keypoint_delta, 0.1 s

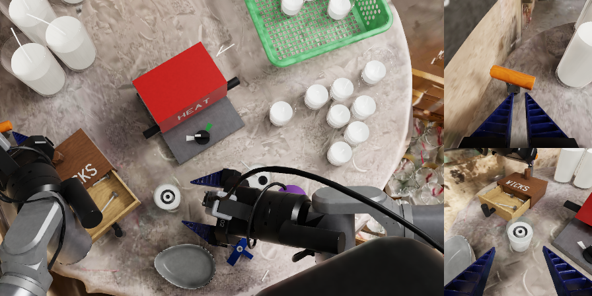R -59 975 94, -87 46 18, 20 0 98, 74. L -408 976 217, -55 52 66, 77 -1 64, 19. Camera 1044, 0 98 20, 100 0 0

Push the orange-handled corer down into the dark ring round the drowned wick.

R501500502498501497500500506 L495504506497500496504500502
